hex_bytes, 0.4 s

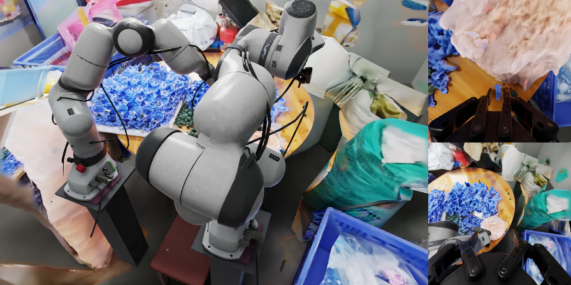R 252 512 811, 16 87 47, 93 2 -36, 88. L 109 904 819, 0 100 -1, 78 0 -62, 30. Camera 920, 0 71 71, 100 0 0

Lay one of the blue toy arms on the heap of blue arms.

8008008008008008000007FE802806800800800AA5
